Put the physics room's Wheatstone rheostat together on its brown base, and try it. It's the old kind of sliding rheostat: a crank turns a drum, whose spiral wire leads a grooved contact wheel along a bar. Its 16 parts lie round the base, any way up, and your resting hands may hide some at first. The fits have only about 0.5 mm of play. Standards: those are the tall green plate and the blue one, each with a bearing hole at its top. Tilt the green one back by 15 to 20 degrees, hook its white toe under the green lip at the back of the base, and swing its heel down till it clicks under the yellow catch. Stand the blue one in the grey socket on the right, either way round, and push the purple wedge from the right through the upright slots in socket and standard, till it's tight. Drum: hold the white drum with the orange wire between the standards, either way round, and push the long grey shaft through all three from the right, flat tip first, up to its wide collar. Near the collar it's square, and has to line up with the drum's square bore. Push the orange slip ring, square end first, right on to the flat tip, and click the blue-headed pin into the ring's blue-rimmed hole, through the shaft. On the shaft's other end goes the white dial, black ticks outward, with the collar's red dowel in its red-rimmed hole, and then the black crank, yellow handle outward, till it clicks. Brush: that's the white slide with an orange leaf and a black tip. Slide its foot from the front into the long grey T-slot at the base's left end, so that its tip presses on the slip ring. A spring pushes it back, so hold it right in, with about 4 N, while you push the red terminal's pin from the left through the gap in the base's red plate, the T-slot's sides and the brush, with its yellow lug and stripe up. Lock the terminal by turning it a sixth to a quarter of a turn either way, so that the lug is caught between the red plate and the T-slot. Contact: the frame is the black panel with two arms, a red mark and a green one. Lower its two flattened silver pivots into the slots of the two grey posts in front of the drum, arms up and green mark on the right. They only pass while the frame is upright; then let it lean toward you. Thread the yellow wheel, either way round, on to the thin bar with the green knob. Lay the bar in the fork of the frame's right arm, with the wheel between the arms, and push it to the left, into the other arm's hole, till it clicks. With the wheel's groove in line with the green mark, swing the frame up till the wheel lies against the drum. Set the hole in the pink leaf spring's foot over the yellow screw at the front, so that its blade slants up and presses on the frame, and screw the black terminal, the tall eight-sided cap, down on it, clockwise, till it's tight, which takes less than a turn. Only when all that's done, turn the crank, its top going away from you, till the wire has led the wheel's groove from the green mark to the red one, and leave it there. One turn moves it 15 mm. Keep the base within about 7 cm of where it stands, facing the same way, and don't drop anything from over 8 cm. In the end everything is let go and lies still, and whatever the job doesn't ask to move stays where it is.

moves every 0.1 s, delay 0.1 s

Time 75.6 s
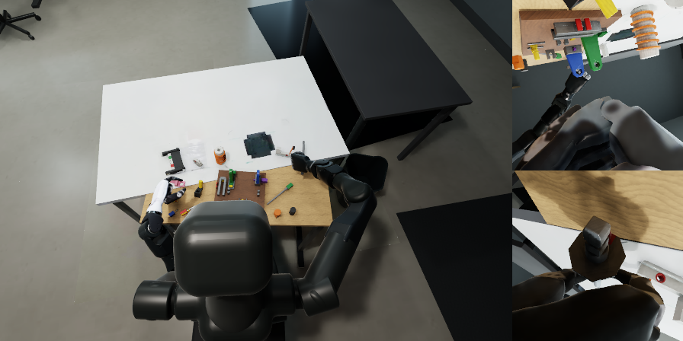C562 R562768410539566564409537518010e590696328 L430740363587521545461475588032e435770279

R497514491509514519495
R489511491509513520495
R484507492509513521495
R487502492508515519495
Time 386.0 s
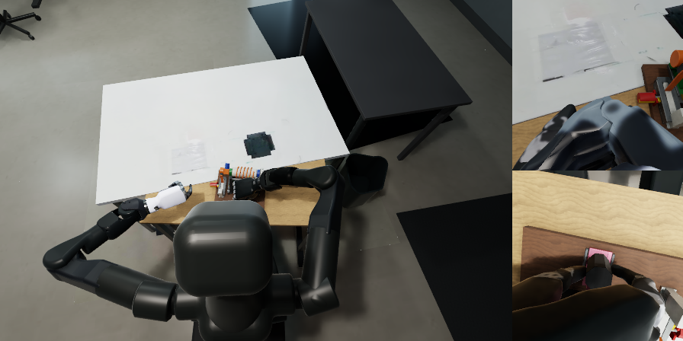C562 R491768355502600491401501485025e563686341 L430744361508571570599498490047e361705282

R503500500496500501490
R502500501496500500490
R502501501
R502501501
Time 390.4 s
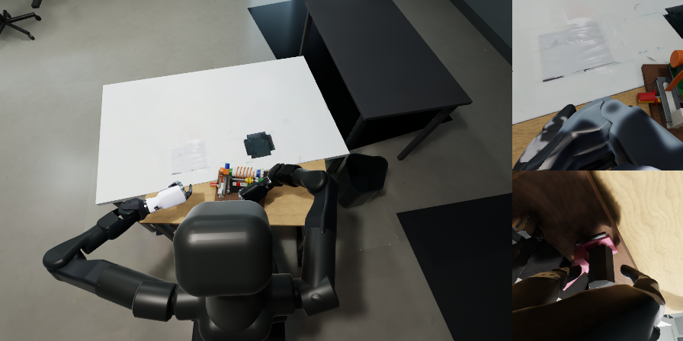C562 R492770357457587525450501413041e559694341 L430744361508571570599498490047e361705282

R499498499
hold
hold
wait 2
R500500499500500500460
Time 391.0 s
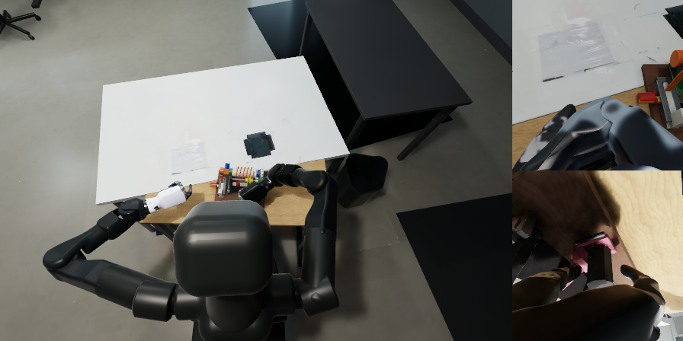C562 R492770356457587525451500413041e559694341 L430744361508571570599498490047e361705282

R500500499500500500460
R501500501500500500479
R501500501500500500480
R500500500500500500480
R500501500500508500490
R500502500500517500490
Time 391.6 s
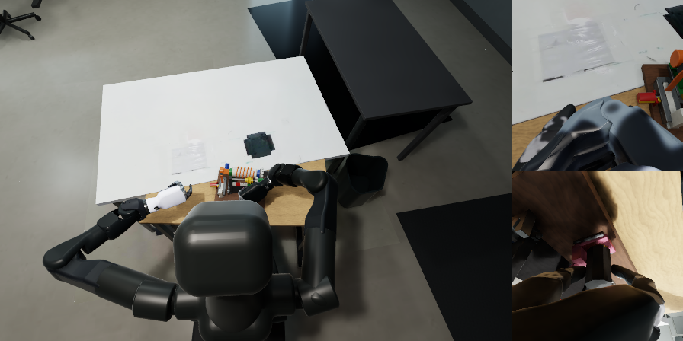C562 R492770356458587526449501414025e561693341 L430744361508571570599498490047e361705282

R501501500500521500490
R502502498499521500490
R502503498499521501490
R502503498500521501490
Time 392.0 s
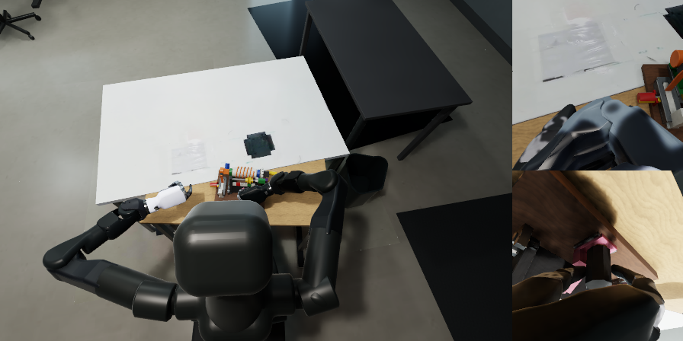C562 R492770356466587536429501429025e567692340 L430744361508571570599498490047e361705282

R502503498499521500490
R501503498499521500490
R501503498499521500490e517517492
R501503498499521500490e517523490
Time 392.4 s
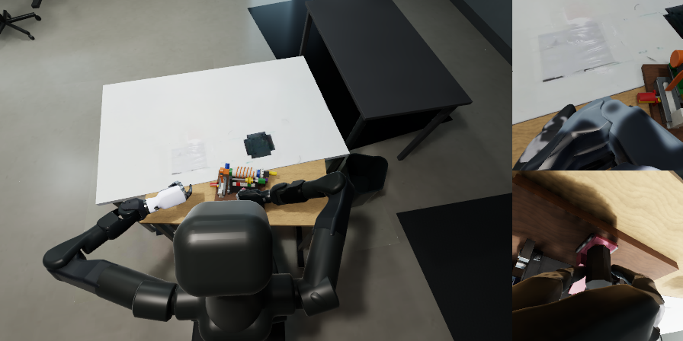C562 R491770356477587545412502452025e572693338 L430744361508571570599498490047e361705282

R501503498498521501490
R501503498499521502490
R501503498499521501490e506530491
R500503498499521501490e505535489
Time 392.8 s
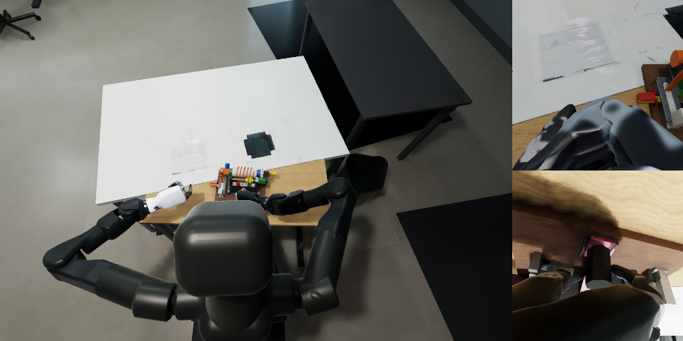C562 R491770356492586550402502481025e576703335 L430744361508571570599498490047e361705282

R500504497498522502490
R500504496498522502490
R500505496498521500490e493545486
R499504497498521501490
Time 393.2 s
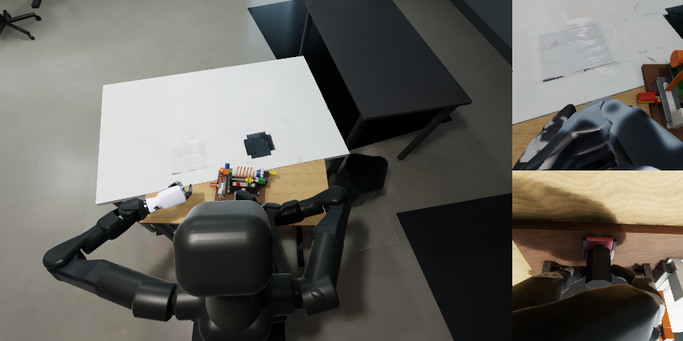C562 R490770356506586551400502509025e574716331 L430744361508571570599498490047e361705282

R499505497498522502490
R499506496498522502490e481549479
R499505497498522502490
R500506496497522501490
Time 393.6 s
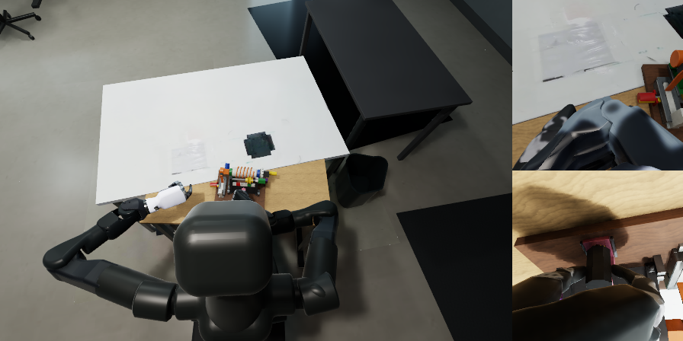C562 R490770356519586547407500537025e568731326 L430744361508571570599498490047e361705282

R500505497497514501490e482525487
R499503498498505501490e494513491
R500503499
R501502499
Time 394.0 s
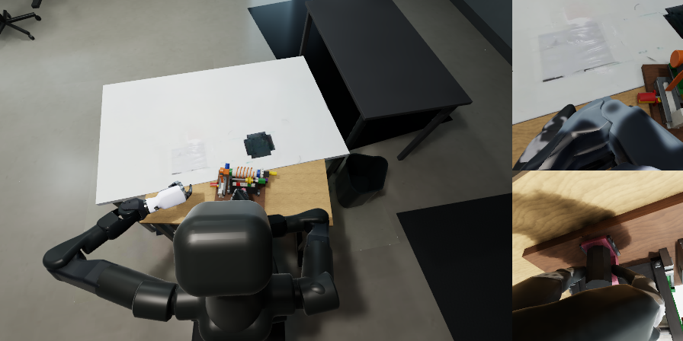C562 R490770356524587543412500548025e563738322 L430744361508571570599498490047e361705282

R502502499
R501502500
hold
R500500499500500500527
R500499499500499500527
R502499499500484500518e525497493
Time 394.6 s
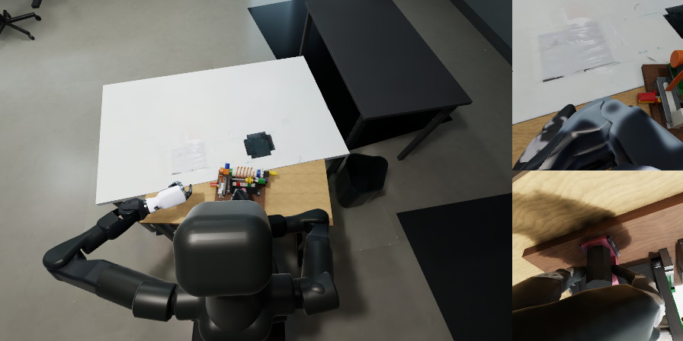C562 R490771356524587543412500548039e566738321 L430744361508571570599498490047e361705282

R503498500500470500505e545485493
R513498505501466500500
R516498510502467499500
R517497514503467498500
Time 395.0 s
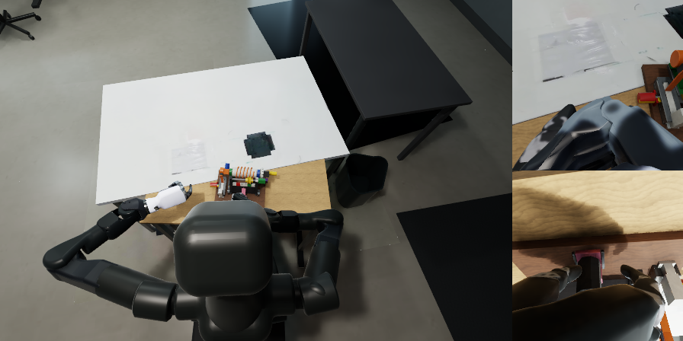C562 R487771353501588547400498507041e576733321 L430744361508571570599498490047e361705282

R514496514503466497500
R511495515503466497500
R508494516503467498500
R505494515503466499500
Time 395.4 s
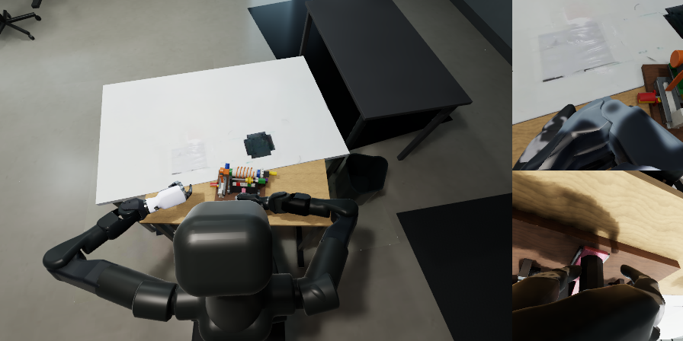C562 R491771353475587542412498452041e582717327 L430744361508571570599498490047e361705282

R502494513503465499500e470462530
R498495511502469499500e462466530
R495492512503472499500
R491491509503480501500
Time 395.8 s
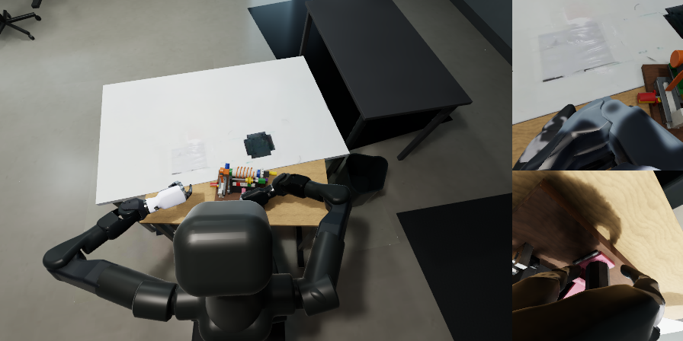C562 R494772355460588527442499419041e574707335 L430744361508571570599498490047e361705282

R490494504502486501500
R492496500501493501500e482488508
R494497500e489489506
R497497502
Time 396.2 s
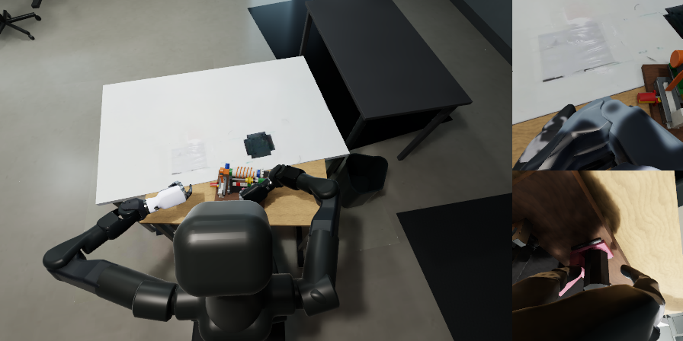C562 R493771355457587523451499413041e566704338 L430744361508571570599498490047e361705282

R497497502
R497498501
R499498500
R499498501
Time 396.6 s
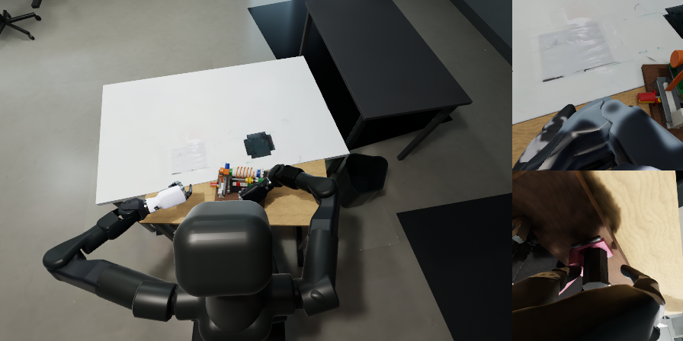C562 R492771356456587524451499413041e565703339 L430744361508571570599498490048e361705282

hold
hold
hold
hold
R500500500500500500460
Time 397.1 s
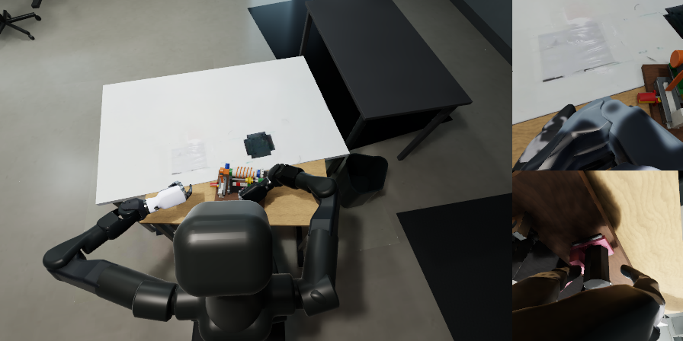C562 R492770356456587524452500413041e565703339 L430744361508571570599498490048e361705282

R500500500500500500460
R500500499500499500479
R500500499500499500480
R499500499500500500480
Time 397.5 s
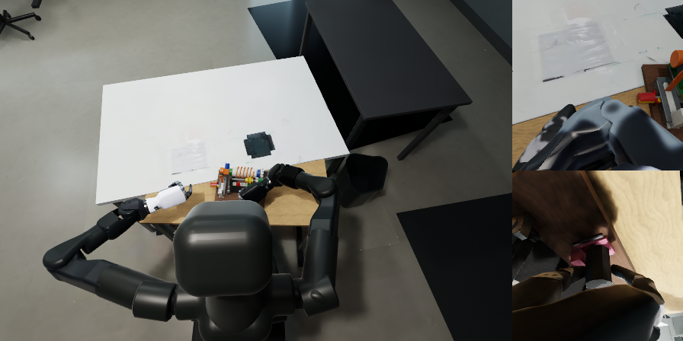C562 R492770356456587524451500413025e566703338 L430744361508571570599498490048e361705282

R500500499500500500480
R500501500500508500490
R500501500500516500490
R502502499500521500490
R502503499500521500490e520493494
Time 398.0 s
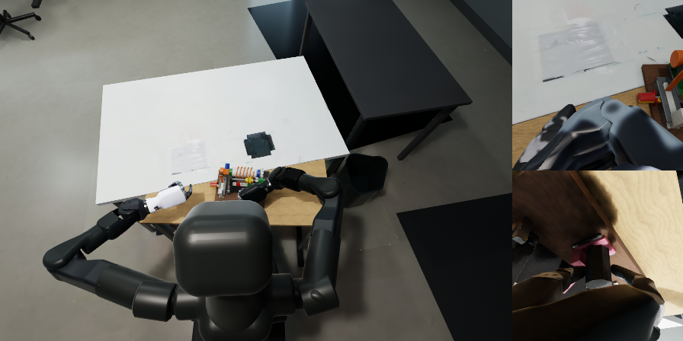C562 R492770356461587530440501420025e569702338 L430744361508571570599498490048e361705282

R502502499500521500490e515491496
R501501499501520499490
R501501498501519499490
R501502498500520500490
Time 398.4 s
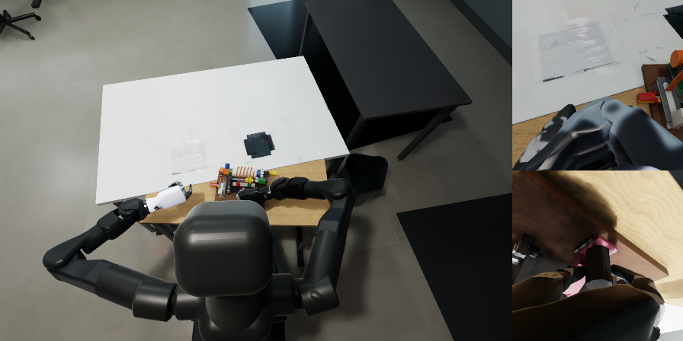C562 R491771356472587541418501442025e576701335 L430744361508571570599498490048e361705282

R501502498500521500490
R502502498500521500490
R501502498499520501490
R501503498499520501490
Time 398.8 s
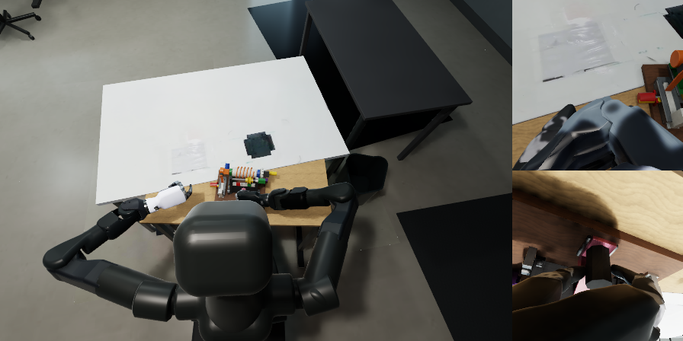C562 R491771356485586548405502467024e579705333 L430744361508571570599498490048e361705282

R501503498499521500490
R501503497499521500490
R500503497499521500490e498537487
R500503497499520500490e495543484
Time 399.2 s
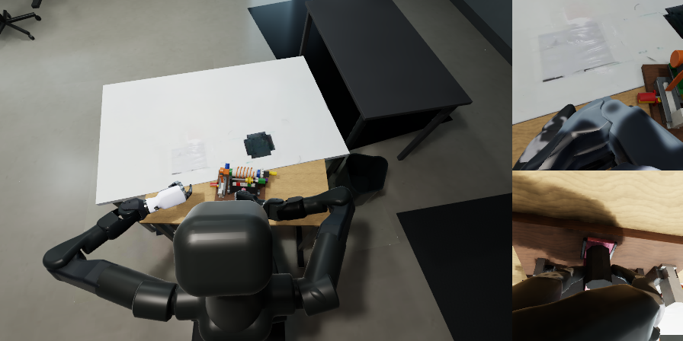C562 R490771356500586550400502495024e579712331 L430744361508571570599498490048e361705282

R500500500500500500490
R500500500500500500490
R504498503501503499490
R502499501500504499490
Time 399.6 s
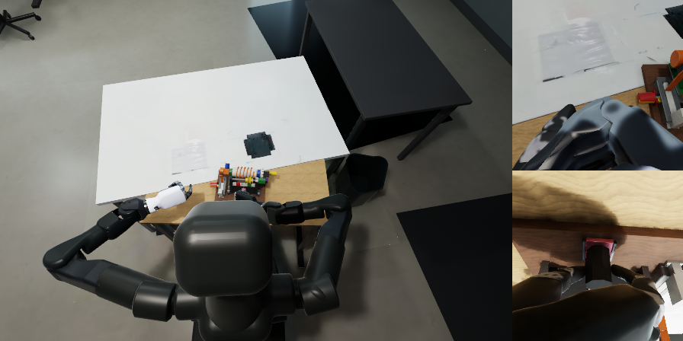C562 R490771356503586551400502501025e579718329 L430744361508571570599498490048e361705282

R502500501
R502500502
R502500502500501502490
R502501502499501504490
R500500500500500500490
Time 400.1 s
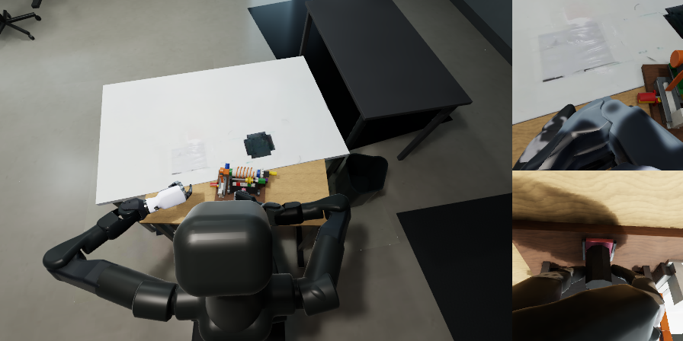C562 R490771356502586550400501502025e578719329 L430744361508571570599498490048e361705282

R500500500500500500490
hold
hold
hold
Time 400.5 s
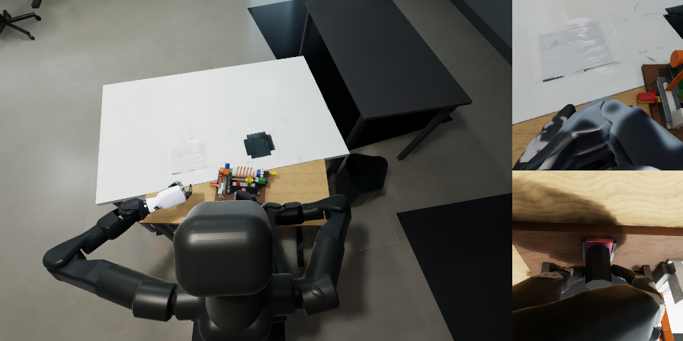C562 R490771356502586550400501502025e578721328 L430744361508571570599498490048e361705282

R500501500500506500490
R500501500500513500490
R499501499500516501490e487532489
R499501499499517501490e486537485
R499502499499517501490
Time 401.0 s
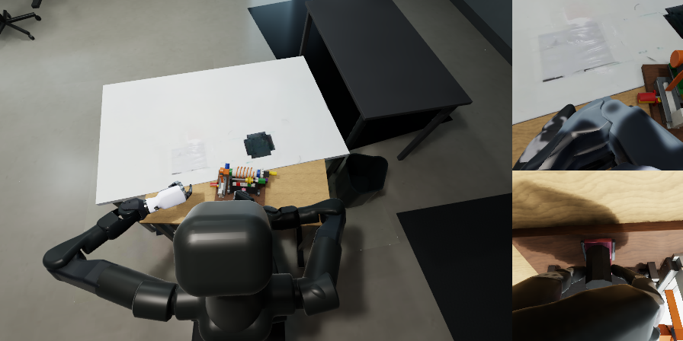C562 R490771356511586550402501520025e574727326 L430744361508571570599498490048e361705282

R499502499499517501490
R499502499499517501490e478533484
R499501499499517501490e476536480
R500502499499512502490
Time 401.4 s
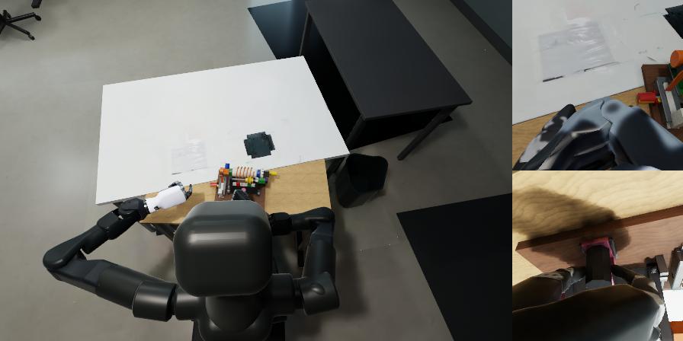C562 R490771356522586546409501541025e568737322 L430744361508571570599498490048e361705282

R500500500500500500490
R500500500500500500490
hold
hold
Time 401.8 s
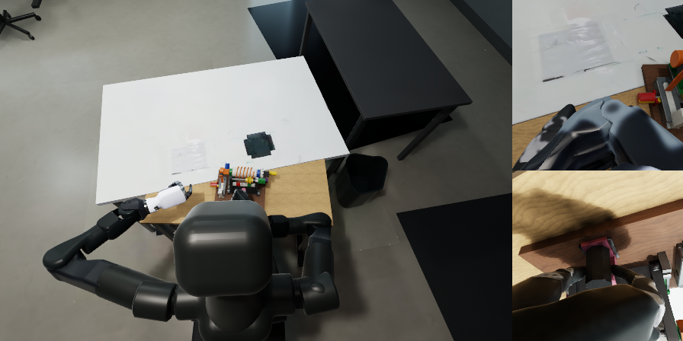C562 R490771356522586545410501543025e565741319 L430744361508571570599498490048e361705282

hold
hold
R501499501500504501490
R501499501500507501490
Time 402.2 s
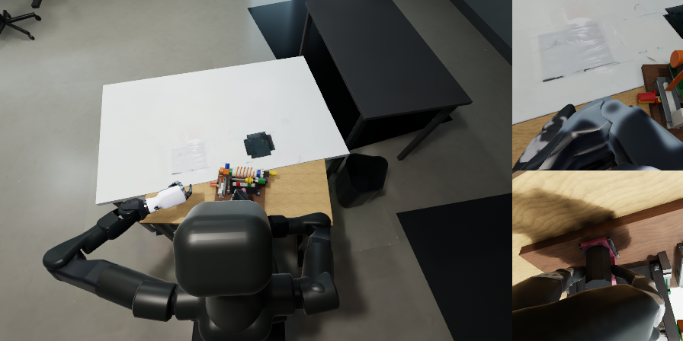C562 R490771356523586545411501545025e564742318 L430744361508571570599498490048e361705282

R500500500500507501490e489519485
R500500500500506501490e488522482
R500500500500504501490
hold
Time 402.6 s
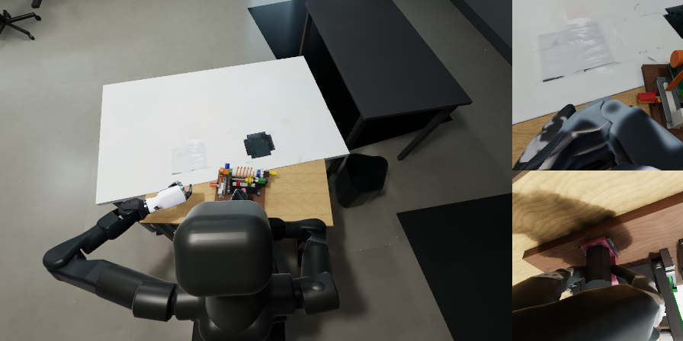C562 R490771356526586543414500551025e561747315 L430744361508571570599498490048e361705282

hold
hold
R501500501500501500528
R501500501500501500528
R501500500500500500518e497512487
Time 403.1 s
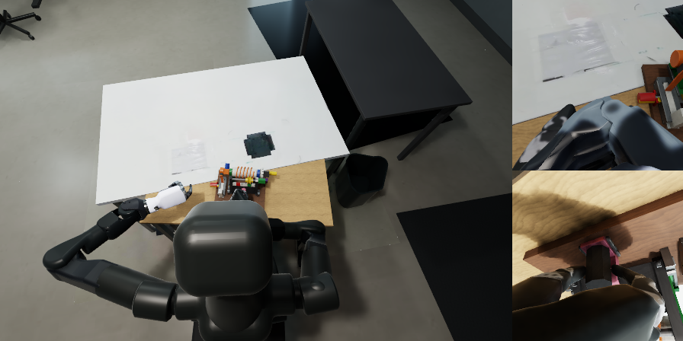C562 R490770357526586543415500553040e561748313 L430744361508571570599498490048e361705282

R500502496499499500505e497515482
R500497495
R500490498
R501481503
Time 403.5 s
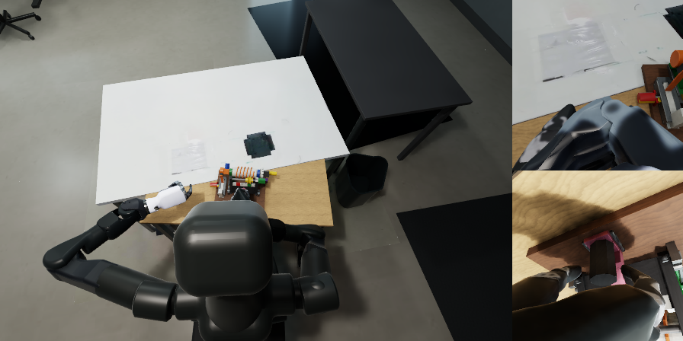C562 R492770357527587542416500554042e560751311 L430744361508571570599498490048e361705282

R501477506e494503498
R500478506502498501500e494505496
R498485503500498503500
R497478507499493511500
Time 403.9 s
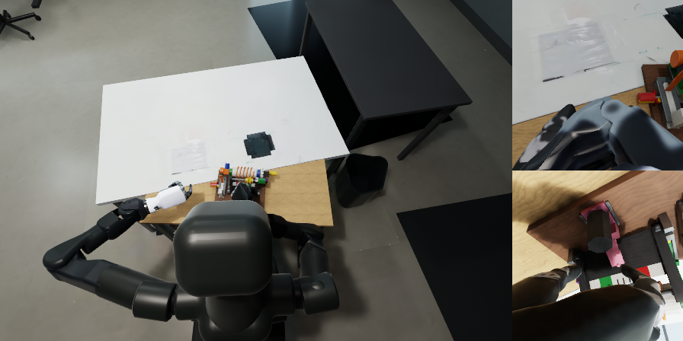C562 R492762359525587542415498553042e560749312 L430744361508571570599498490048e361705282

R498463517499490519500
R504450521501491523500
R507448518500491523500
R507445510500490523500
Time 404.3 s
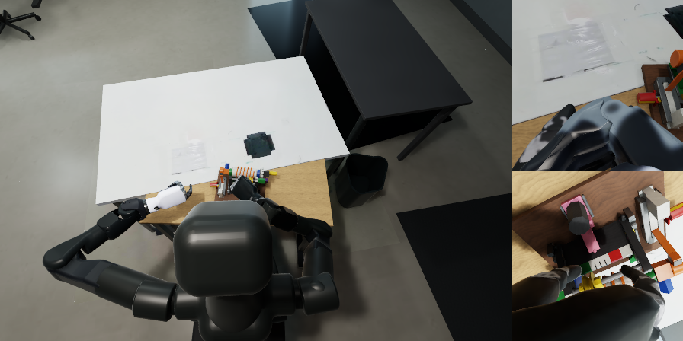C562 R488747362490592538412474539042e568745314 L430744361508571570599498490048e361705282

R510442507500490522500
R512438501499490523500
R513436497499490523500
R515435491498490522500
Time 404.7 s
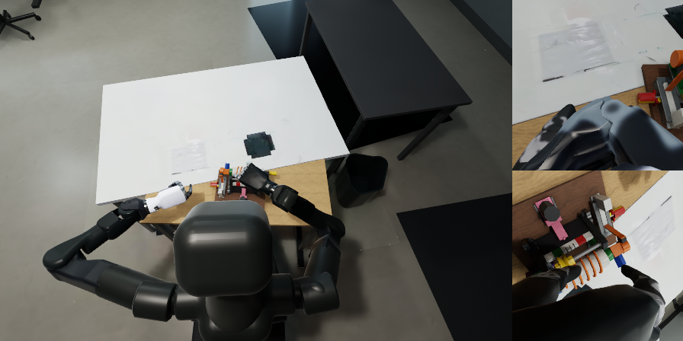C562 R490723362454584528421447530042e577738316 L430744361508571570599498490048e361705282

R516435486496489522500
R519435481494489521500
R520437479493490521500
R521441477491491520500
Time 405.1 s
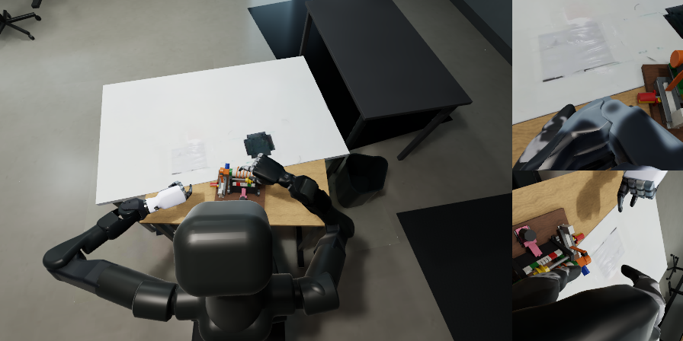C562 R496699353427568508435428526042e584733316 L430744361508571570599498490048e361705282

R522445475488491519500
R522452475485491517500
R521457476483492515500
R519464479481493513500e515487497
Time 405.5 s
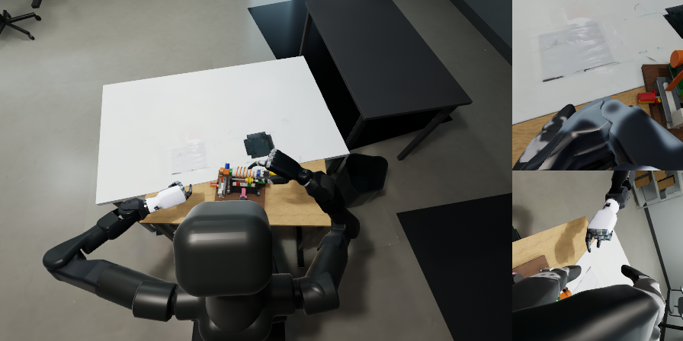C562 R505679343413547483450422538042e588730316 L430744361508571570599498490048e361705282

R518469482481494512500e518486495
R517477489483498509500
R514482493486499507500
R512485494486499507500
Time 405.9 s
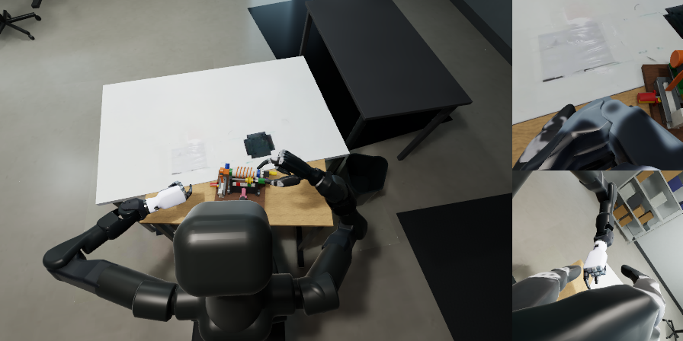C562 R510670338410528466457429556042e594725314 L430744361508571570599498490048e361705282

R511486495484499508500e535474481
R514492500480501506500e542467475
R515495504478503505500
R516497507477504505500
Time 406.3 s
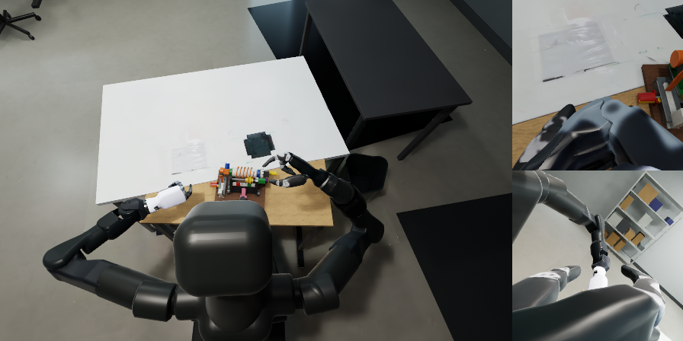C562 R515664337409506459463443573042e604717309 L430744361508571570599498490048e361705282

R515499508476504505500e527473477
R515505512476506505500e524475477
R515506514476507504500
R515510515476507505500
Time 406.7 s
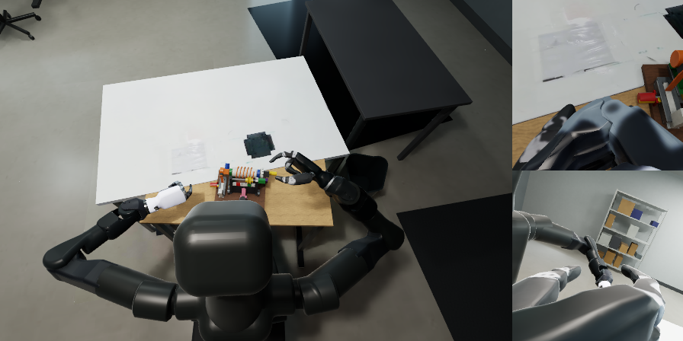C562 R519665342408485464470471591042e612709302 L430744361508571570599498490048e361705282

R515513517476508505500
R515519519475509504500e515480481
R515522520475509503500e515476481
R518524521476511503500
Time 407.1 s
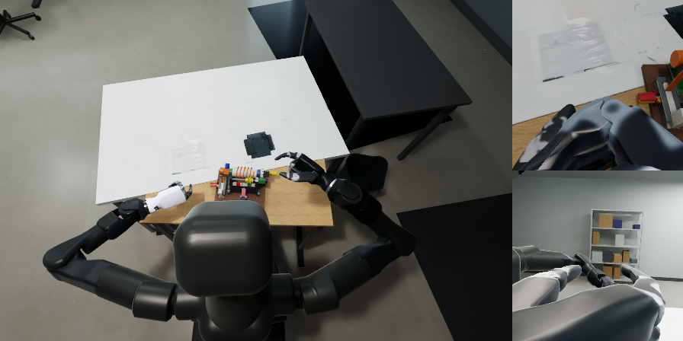C562 R523673349406470481478505598042e617704297 L430744361508571570599498490048e361705282

R518526521476511503500
R519531521476512503500e508482487
R519535521476512502500e508479489
R520540520476513500500
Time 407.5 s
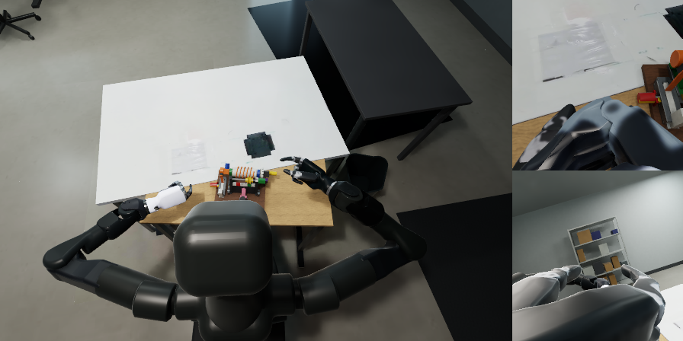C562 R529687357406465505491539592042e620699292 L430744361508571570599498490048e361705282

R519540520477513499500
R512525513486508500500e501491499
R505507506496503500500e501492499
R502495503
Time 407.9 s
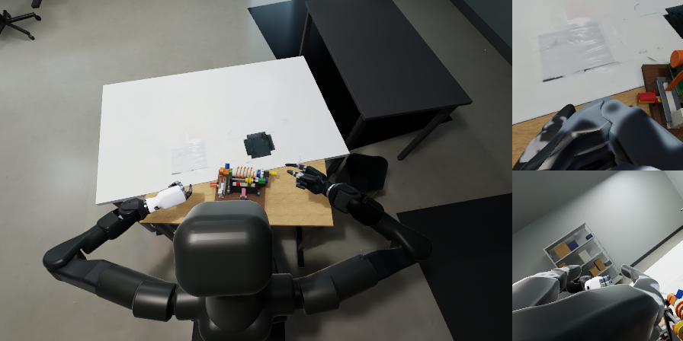C562 R534699362407471522501558581042e621695291 L430744361508571570599498490048e361705282

R502494502
R501496502
R501496502
R501497502
